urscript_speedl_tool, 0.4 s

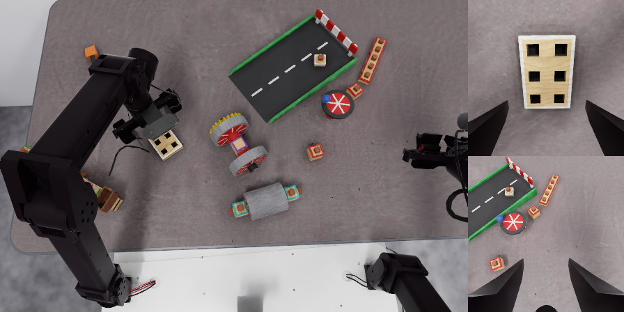R 359 504 187, 6 72 69, 100 0 -8, 49. L -204 710 300, 1 100 -1, -80 0 -60, 84. Camera 765, 0 95 30, 100 0 0

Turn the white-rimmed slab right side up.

speedl(in_tool([0.000, 0.000, 0.000, 0.00, 0.00, 0.00]), a=5) # right
rq_move(119) # right
speedl(in_tool([0.001, -0.001, 0.047, 0.00, 0.00, 0.00]), a=5) # left
rq_move(17) # left
